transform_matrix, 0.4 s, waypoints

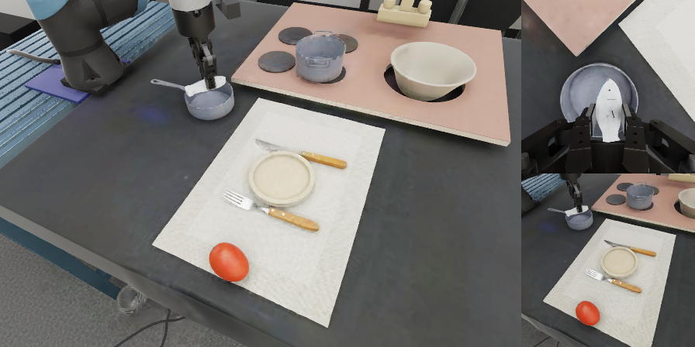R 376 6 90, 0 0 -100, 75 -66 0, 29. Camera 736 -456 466, -29 54 -79, 91 41 -5
matrix: 0.663 0.748 0.002 0.376 0.748 -0.663 -0.005 0.006 -0.002 0.005 -1.000 0.090; gripper: 0.029

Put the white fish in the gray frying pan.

matrix: 0.644 0.765 0.003 0.372 0.765 -0.644 -0.006 0.013 -0.003 0.006 -1.000 0.088; gripper: 0.000
